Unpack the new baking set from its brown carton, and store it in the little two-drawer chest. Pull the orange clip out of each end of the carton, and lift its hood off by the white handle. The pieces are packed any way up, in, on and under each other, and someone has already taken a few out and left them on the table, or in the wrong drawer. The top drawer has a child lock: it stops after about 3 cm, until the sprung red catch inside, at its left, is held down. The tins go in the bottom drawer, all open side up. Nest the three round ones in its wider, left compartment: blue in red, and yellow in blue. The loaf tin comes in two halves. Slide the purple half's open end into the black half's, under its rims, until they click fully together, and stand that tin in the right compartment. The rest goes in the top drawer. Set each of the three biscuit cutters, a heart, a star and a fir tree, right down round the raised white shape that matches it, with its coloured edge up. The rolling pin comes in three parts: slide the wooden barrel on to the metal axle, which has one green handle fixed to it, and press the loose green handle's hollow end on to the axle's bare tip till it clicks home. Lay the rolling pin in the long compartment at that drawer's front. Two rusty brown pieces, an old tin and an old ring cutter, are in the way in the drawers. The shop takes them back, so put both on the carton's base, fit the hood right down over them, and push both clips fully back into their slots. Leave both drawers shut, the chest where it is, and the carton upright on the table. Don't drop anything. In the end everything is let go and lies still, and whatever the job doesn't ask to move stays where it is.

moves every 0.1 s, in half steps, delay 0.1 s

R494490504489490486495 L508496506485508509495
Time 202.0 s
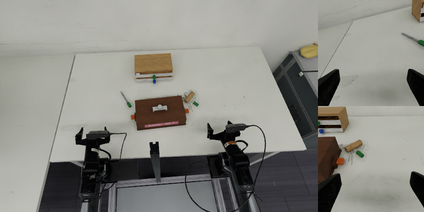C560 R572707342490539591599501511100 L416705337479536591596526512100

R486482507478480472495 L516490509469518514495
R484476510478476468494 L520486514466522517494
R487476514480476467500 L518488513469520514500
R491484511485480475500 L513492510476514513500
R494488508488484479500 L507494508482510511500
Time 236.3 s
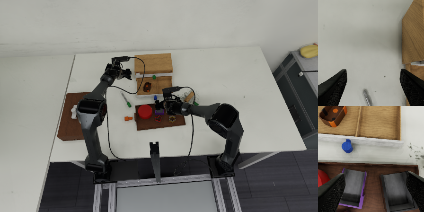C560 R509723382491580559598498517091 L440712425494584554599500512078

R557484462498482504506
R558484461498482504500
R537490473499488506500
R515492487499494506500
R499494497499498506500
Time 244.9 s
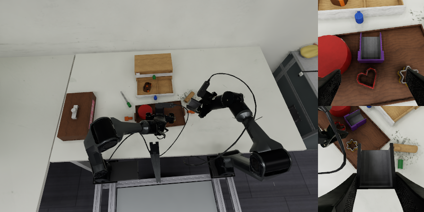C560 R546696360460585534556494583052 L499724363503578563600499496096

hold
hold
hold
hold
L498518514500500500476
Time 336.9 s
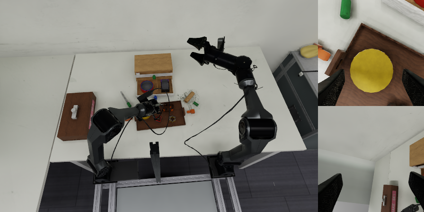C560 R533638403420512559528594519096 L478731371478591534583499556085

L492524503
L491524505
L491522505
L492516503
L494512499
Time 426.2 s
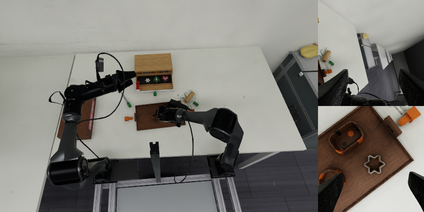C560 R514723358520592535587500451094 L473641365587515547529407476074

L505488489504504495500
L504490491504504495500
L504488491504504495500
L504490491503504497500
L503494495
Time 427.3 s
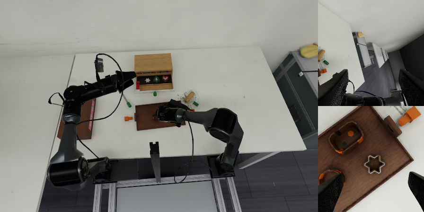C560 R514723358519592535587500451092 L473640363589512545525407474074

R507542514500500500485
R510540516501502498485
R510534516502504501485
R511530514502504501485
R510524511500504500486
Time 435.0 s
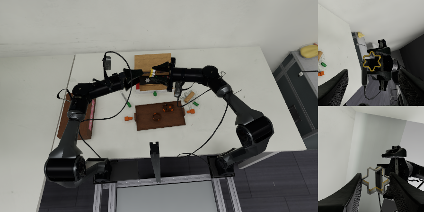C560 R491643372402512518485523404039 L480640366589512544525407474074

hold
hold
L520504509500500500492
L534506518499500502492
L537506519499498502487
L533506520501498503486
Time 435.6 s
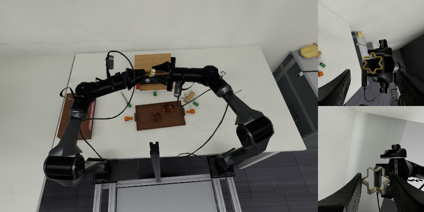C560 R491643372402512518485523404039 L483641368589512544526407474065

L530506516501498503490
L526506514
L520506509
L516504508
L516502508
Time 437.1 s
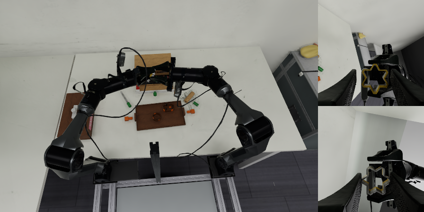C560 R491643372402512518485523404039 L492642372588513545527407474048

L500500500503500499485
L500500500500500500485
L500502500500500500485
L500504500498500499492
L500504500498500499492
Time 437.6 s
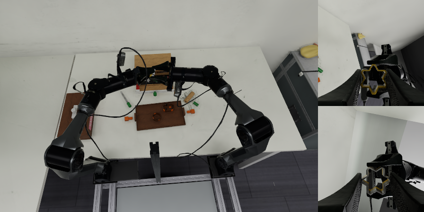C560 R491643372402512518485524404039 L492642373588512545527407473036

L500504500500500500492
hold
hold
hold
hold
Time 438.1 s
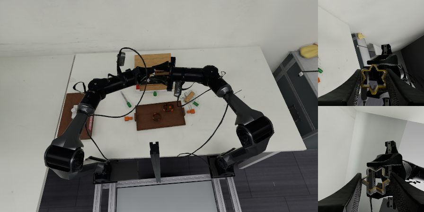C560 R491643372402512518485524404039 L492642373588512545527408473036

R500500500498500499514
R500500500498500499514
R500500500498500499510
hold
hold
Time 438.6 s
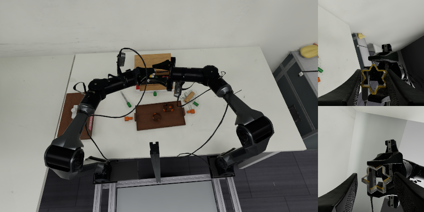C560 R491643372402512518485522404052 L492642373588512545527407473036

hold
hold
hold
R520498496
R539496492
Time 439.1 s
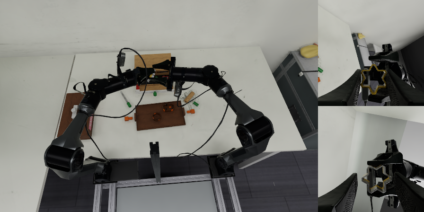C560 R491643372402512518485523404052 L492642373588512545527407473036

R564496485
R577500481
R566532491503494479500 L496528522501502516490
R549564503509490462500 L492558545504502530490
R535582510511488452500 L489574557506504540490
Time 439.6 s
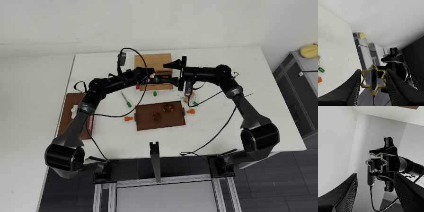C560 R503642371403516518486527405052 L492645374588516545530408473036

R531584514512488450500 L487576556508504541490
R529584518509488451505 L486572553508506539490
R529582518509490451505 L486568553508506539490
R531584519509490451500 L486568555508506539490
R531584519511490452500 L486568555508504539490
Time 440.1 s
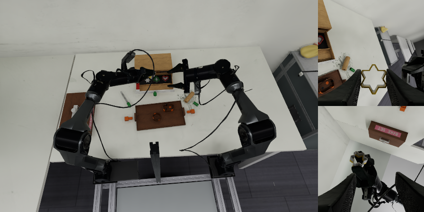C560 R509657373412546515504538408056 L490661386582538543553421469036

R530584516510488450500 L486568555508504539490
R530584516510488450500 L485568557508504539490
R531582514510488450505 L487566558510504540490
R531582514510488450505 L487564558511502538490
R530580516511488452500 L487564558509502537490
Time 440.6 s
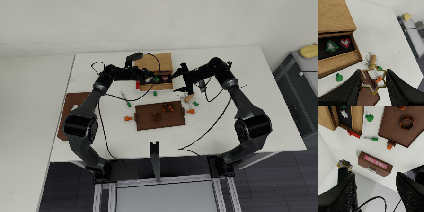C560 R516673377434573515526541413060 L488679398569559542572442462036

R530580516511490452500 L486564560509502537490
R531578519511490452500 L487564562509502537490
R531578523513492453500 L487562562509500537490
R531578523513492453505 L487560562509500537490
R533580524513492453505 L485560561509500537490
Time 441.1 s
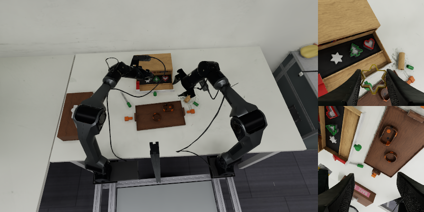C560 R521687380459589518546537419063 L486694409553573542583465457036

R534584522512492450500 L485560561509500537490
R535586520513492449500 L484560563509500537490
R536586521513490449500 L486558564509500537490
R536584521513490449500 L486558564509500537490
R536582521512490450500 L488562550509500528490
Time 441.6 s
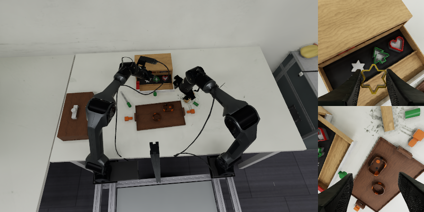C560 R527702384489596525562526426065 L483709422533583545588490454036

R535580520512490450500 L489568534506500520490
R535578520512490450500 L493544521504498511490
R535578519512490450500 L495516515505498504490
R537582519514490447500 L498496510
R541588521515488443500 L500486509505498498490
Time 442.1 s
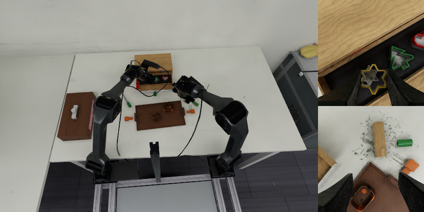C560 R533715388516593533572512432065 L482720425525586545588499453036

R531564514510492459500 L500486509
R519536507506494477500 L500486509
R508514502502496490500 L499488506
R508508497 L499488506
R509510495 L498490504
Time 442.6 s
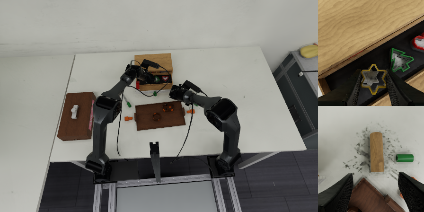C560 R536723390531586540576502436065 L482719425526585546588499453036

R509512495 L499492502
R506510496 L499494502
R503506497 L499494502
R503504499 L500496500
hold
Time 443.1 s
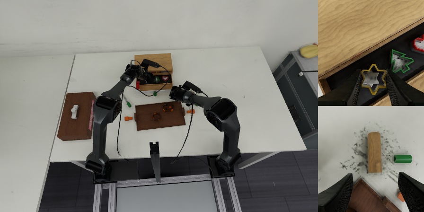C560 R537724390533586540577500436065 L482719426526585547588499453036

hold
hold
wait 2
L496508498
L494512499500498500490
L491518500502496501490
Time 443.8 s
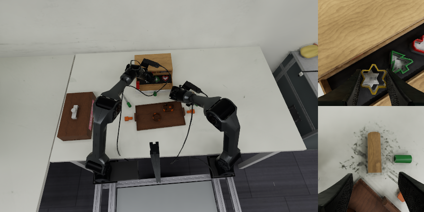C560 R537724390533586540577500436065 L482718426526584548589499454036

L492518498
L495512497
L495506497
L497504497
L497506497
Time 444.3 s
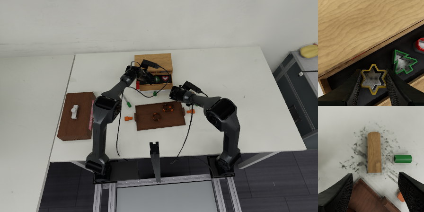C560 R537724390533586540577500436065 L481720426525584549589500455036

L497508497
L497506497
hold
hold
hold
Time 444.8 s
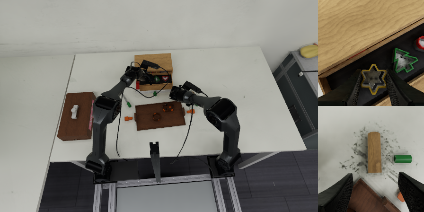C560 R537724390533586540577500436065 L481721426525584548589500455036

hold
L497502501
L497504503499500497490
L497504503
L498506504
L499510502
L500512500
L500516500
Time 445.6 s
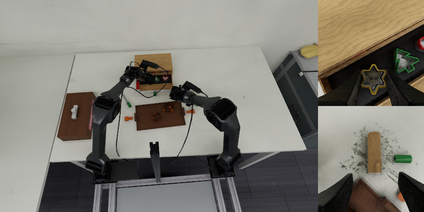C560 R537724390533586540577500436065 L481721426525584549589499455036

L501520498
L500518500
L500516500
L500514500
L500514500
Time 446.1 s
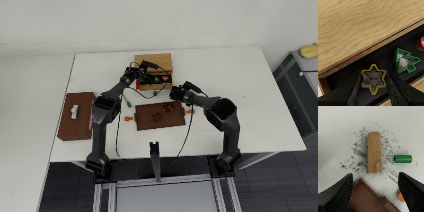C560 R537724390533586540577500436065 L481721426526583549589499455036

L501514498
L500512500
L500508500
L501506498
hold
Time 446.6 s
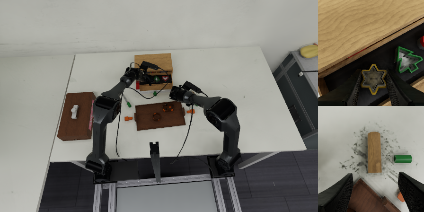C560 R537724390533586540577500436065 L481723426526584548589498455036

hold
L500500500499500502514
L500500500499500502513
L500500500500500500509
hold
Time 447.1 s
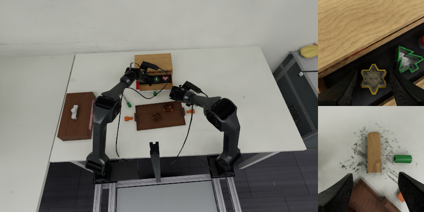C560 R537724390533586540577500436065 L481723426526584548589498455048

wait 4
L500470500
L500444500
L494424489500494500500
L487412481500486500500
L477422465498472499507
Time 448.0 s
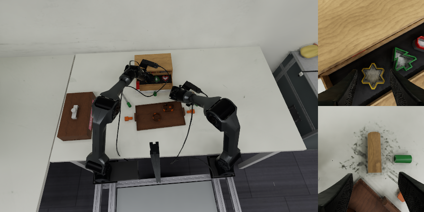C560 R537724390533586540577500436065 L480716425524585548590498457048

L472436452496464498507
L469456439494460499508
L463472432494460499505
L460484429493460501507
L457488427494458499505
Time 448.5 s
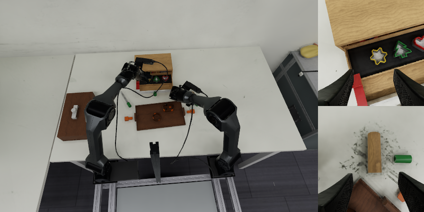C560 R537724390533586540577500436065 L473706414511586550598498482060

L458496428494458499506
L458504428494458499500
L458516428494458499506
L458524428495458502505
L458534430495458502505
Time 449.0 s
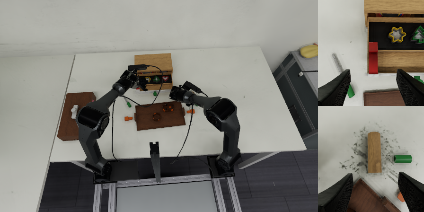C560 R537724390533586540577500436065 L465707401499588548600497508069

L459540432495458502500
L462548439496456500500
L465554442496456500500
L466566445496454500500
L467576447496452500500
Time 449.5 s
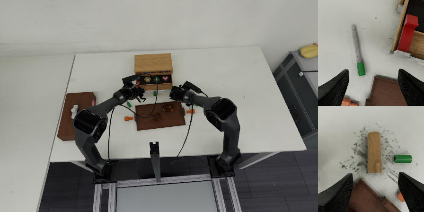C560 R537724390533586540577500436065 L457717389484589542593499537072

L478554466497466501500
L491532482497482501500
L497514492
L500508496
L500508496
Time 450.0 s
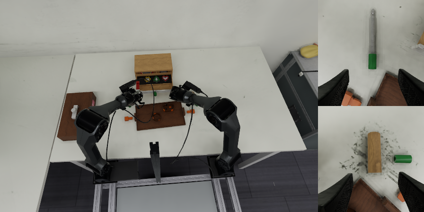C560 R537724390533586540577500436065 L454724384478590537585499553072

L500508496
L497506497
L497504497
L499504497
hold
hold
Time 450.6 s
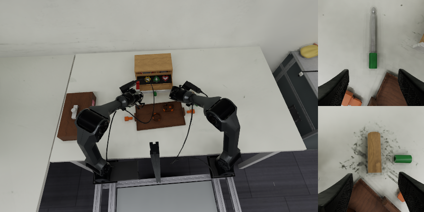C560 R537724390533586540577500436065 L454724383477590537585500553072

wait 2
R507518510499502502492 L494518508503502499492
R513534515497502501492 L491534514503502499492
R514536517497502501488 L492538516503502499485
R517534516499502502486 L492534518503500499485
R517528516500502500490 L492528516503500499485
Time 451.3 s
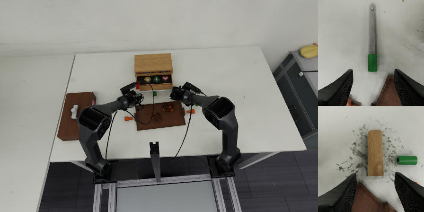C560 R538730392532586539577500436048 L453730385477590538586500551053

R515524516 L491524516503500499485
R512518512 L492518512501500498485
R510514511 L493514510501500498492
R510512511 L494514508
R511514509 L493514510
